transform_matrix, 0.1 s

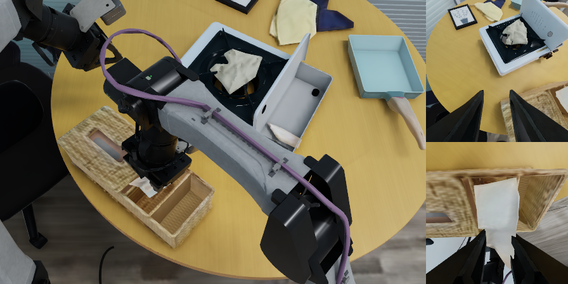R 233 116 133, -17 12 -98, -54 -84 -2, 32. L 443 238 222, 44 -49 -75, -74 -68 1, 40. Camera -17 6 749, 49 2 -87, 15 -99 6
right matrix: 0.826 -0.539 -0.167 0.233 -0.524 -0.842 0.125 0.116 -0.208 -0.016 -0.978 0.133; gripper: 0.032
left matrix: 0.513 -0.736 0.442 0.443 -0.546 -0.676 -0.494 0.238 0.663 0.012 -0.749 0.222; gripper: 0.040

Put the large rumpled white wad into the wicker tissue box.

right matrix: 0.824 -0.523 -0.219 0.233 -0.507 -0.853 0.127 0.119 -0.253 0.006 -0.967 0.106; gripper: 0.029
left matrix: 0.513 -0.737 0.441 0.443 -0.546 -0.676 -0.495 0.237 0.663 0.013 -0.748 0.222
